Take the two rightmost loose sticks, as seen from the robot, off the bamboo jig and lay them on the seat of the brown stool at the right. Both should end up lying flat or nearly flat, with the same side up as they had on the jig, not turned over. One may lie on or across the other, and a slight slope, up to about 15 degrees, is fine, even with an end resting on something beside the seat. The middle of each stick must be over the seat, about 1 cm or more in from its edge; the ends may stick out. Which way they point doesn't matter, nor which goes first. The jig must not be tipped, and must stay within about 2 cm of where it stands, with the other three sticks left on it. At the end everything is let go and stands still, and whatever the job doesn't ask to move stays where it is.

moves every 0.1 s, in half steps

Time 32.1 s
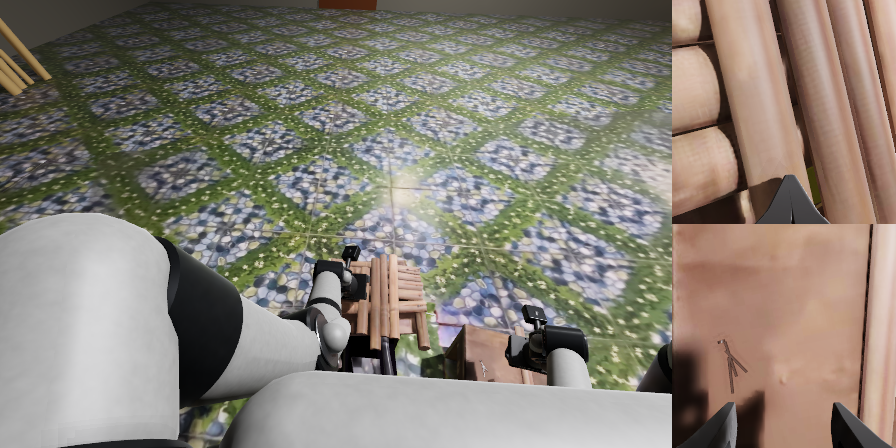C545 R618691326508594532597500476039e571607249 L525687371553578534584457468000e492591289

R466476544498500500500
R455472557
R469476546
R470478542500500500500
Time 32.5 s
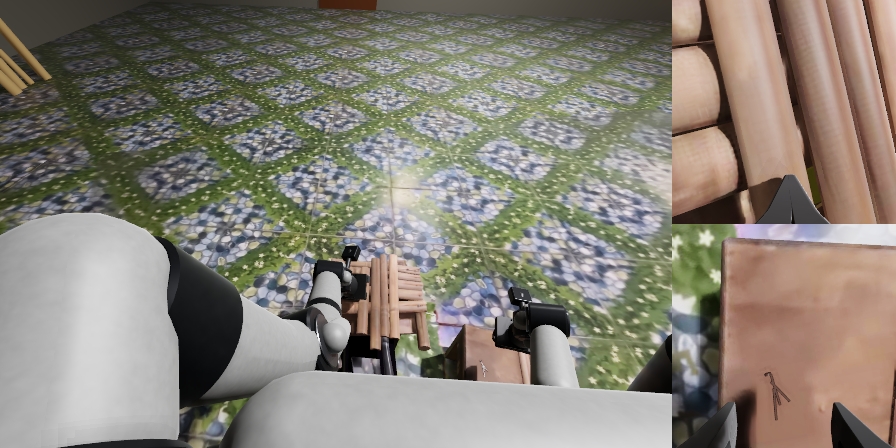C545 R611686336508594532597499477039e568606256 L525687371553578534584457468000e492591289

R462478542
R449476555498498502500
R464480542
R464484534500498500500
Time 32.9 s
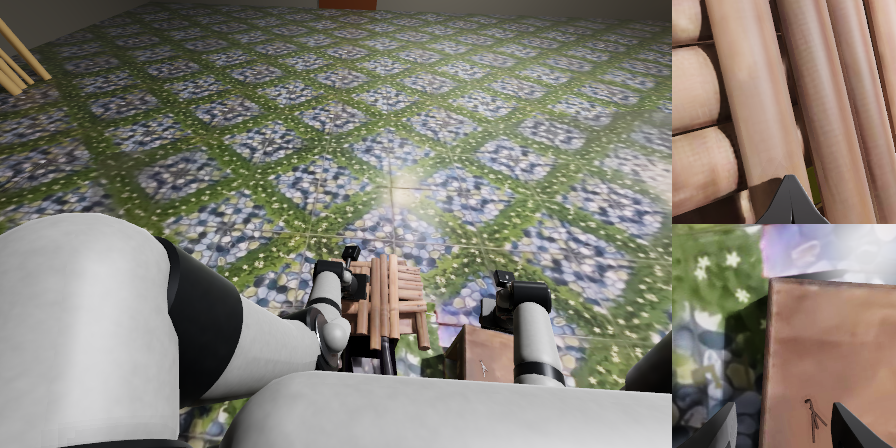C545 R604681345508594532598499478039e566604262 L525687371553578534584457468000e492591289

R452486533
R434486540
R454486535
R456488531500498500500
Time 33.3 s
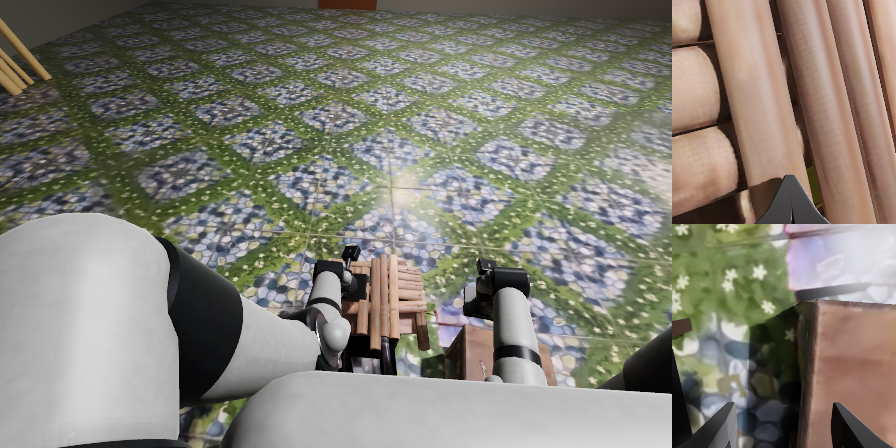C545 R595679352508594533598499479039e561603266 L525687371553578534584457468000e492591289

R445494525498496500500
R425496528496494502500
R447494521
R451494521
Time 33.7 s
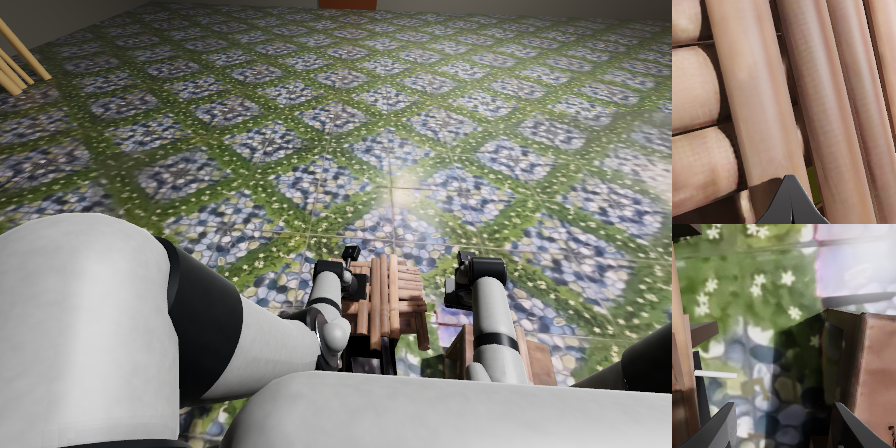C545 R584678357507594532598499482039e557602270 L526687371553578534584457468000e492591289

R441498517498498500500
R423500522498496502500
R443498519
R447496521500496502500
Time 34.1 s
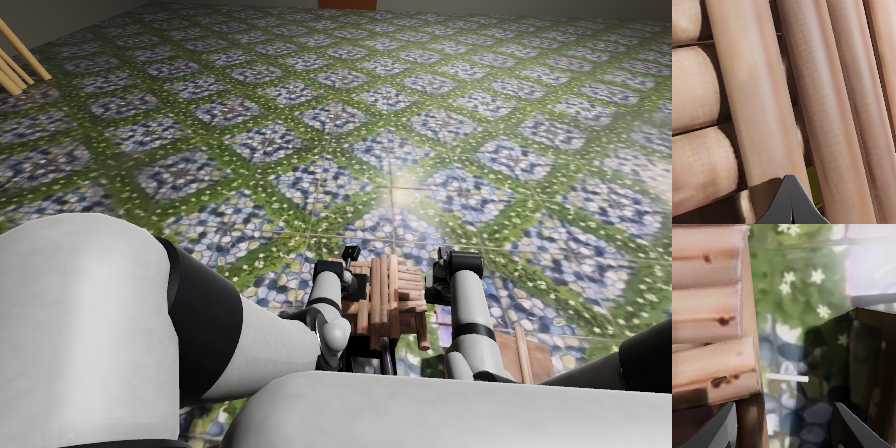C545 R573679360506595530599499484039e552601273 L526687371553578534584457468000e492591289

R441494523
R427496526502496500500
R441494523
R455494519500496502500
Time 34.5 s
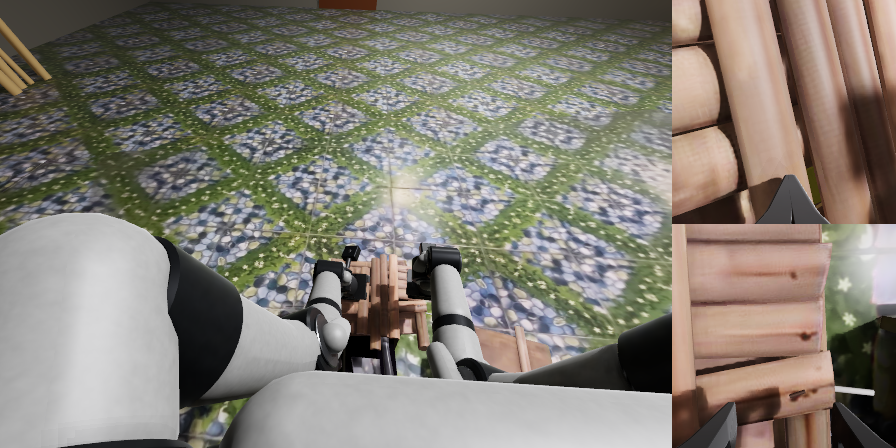C545 R562679363505595531599499486039e547599276 L526687371553578534584457468000e492591289

R463496516e491486517
R463496516
R465494516502498500500
R471494514
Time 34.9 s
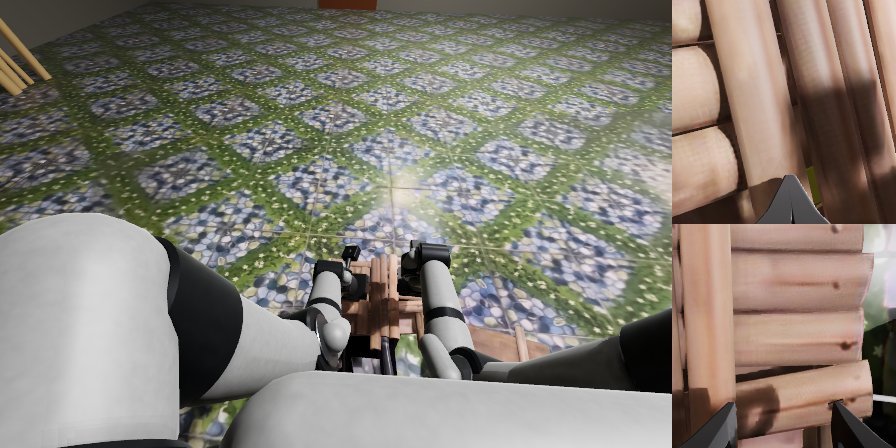C545 R556679366505595531599498487039e545597279 L526687371553578534584457468000e492591289

R476496509
R480494509
R480496509500498502500
R482496509
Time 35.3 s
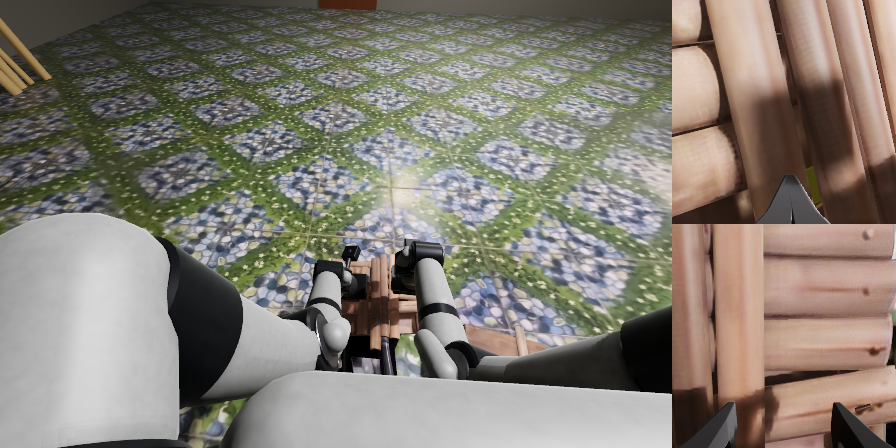C545 R552679367505595531599499488039e544595280 L526687371553578534584457468000e492591289

R482494509
R484494507
R492496504
R496498502
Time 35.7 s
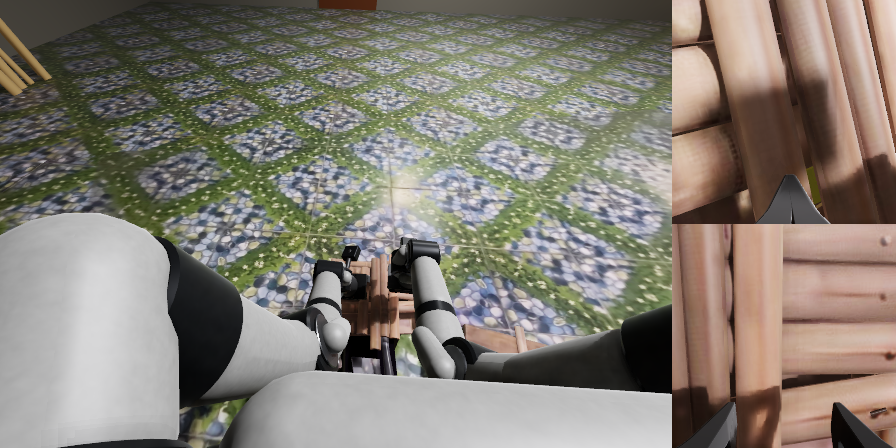C545 R550678368504595531599499489039e543595281 L526687371553578534584457468000e492591289

R498498502
hold
R498498502
R498496502
R498496502
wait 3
R501520490
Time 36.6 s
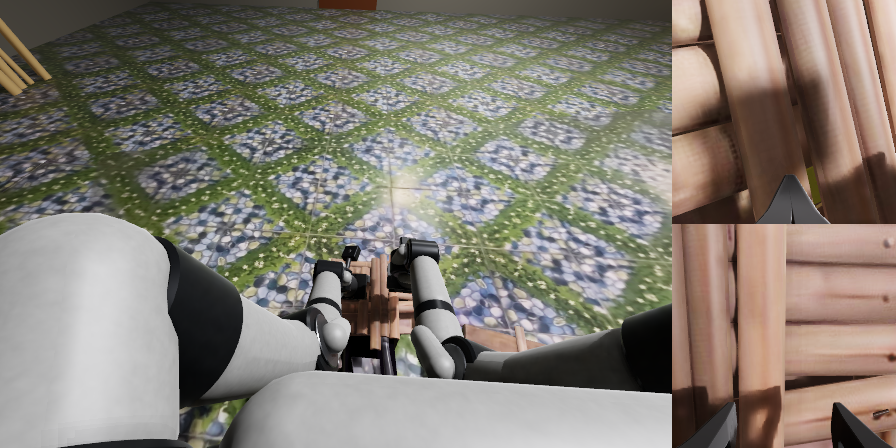C545 R550679368504595532599500489039e543595281 L526687371553578534584457468000e492591289

R501544480
R499550478
R499542486
R502526500
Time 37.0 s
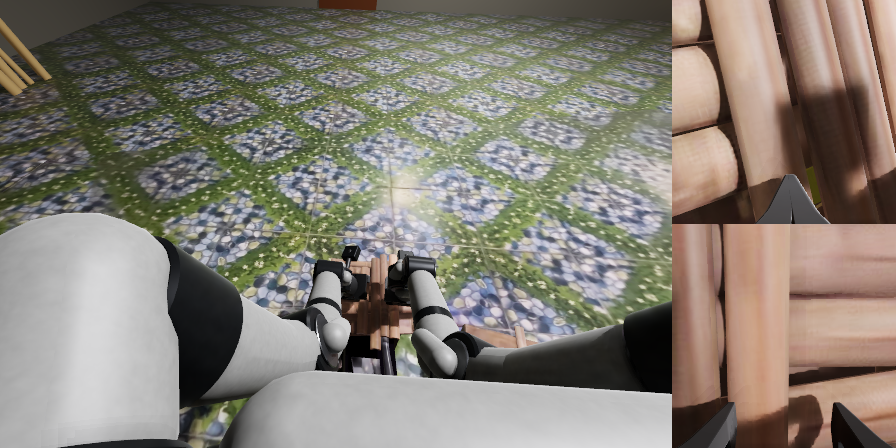C545 R550687365504595531599500488039e544594283 L526687371553578534584457468000e492591289

R505514510
R500500500
R500500500500500500500
R495504484
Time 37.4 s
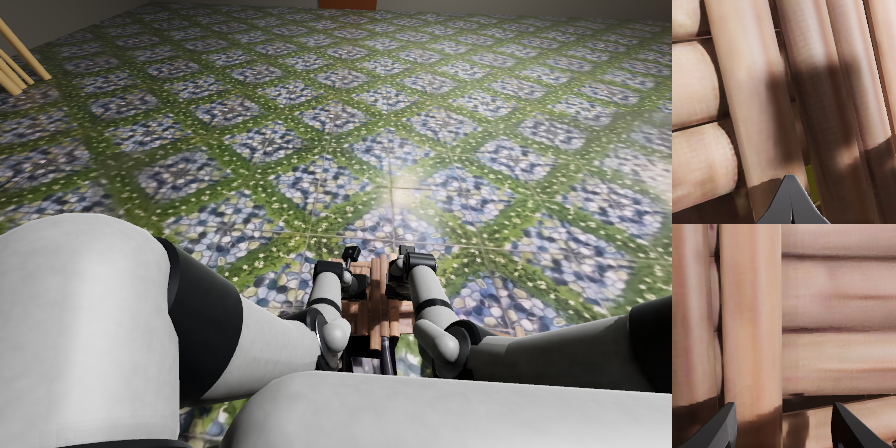C545 R550686368505594534599500487039e544592285 L526688370553578534584457468000e492591289

R495502486
R500500494e500506492
R500504494 Le504506492
R498502494 Le504506492
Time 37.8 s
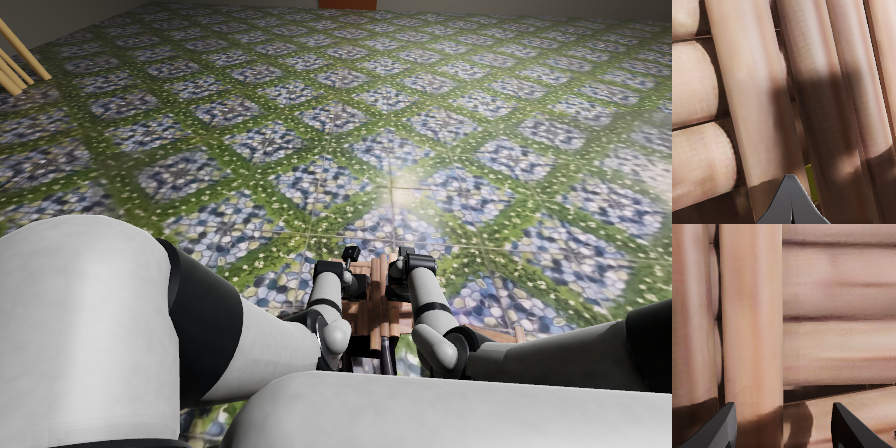C545 R550686367505594533599499487039e544593283 L526688370553578534584457469000e492591288

R498504494
R498508492 L500494508
R499508490 L500496506
R502506494 L500496506
